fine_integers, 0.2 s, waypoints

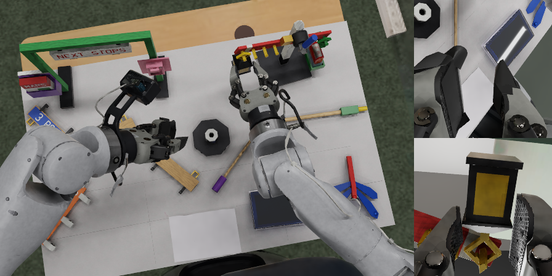R 523 -105 173, 93 8 -35, -13 99 -11, 34. L 388 53 266, 11 -72 -69, -56 -62 55, 17. Camera 225 27 1186, 17 -3 -99, -17 -98 0
52343,-10490,17348,-1974,19217,-227,3392,38823,5328,26583,22777,-6496,4302,1665

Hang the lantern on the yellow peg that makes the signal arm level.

52236,-10409,16222,-2004,19276,-205,1408,38804,5313,26585,22774,-6501,4299,1691
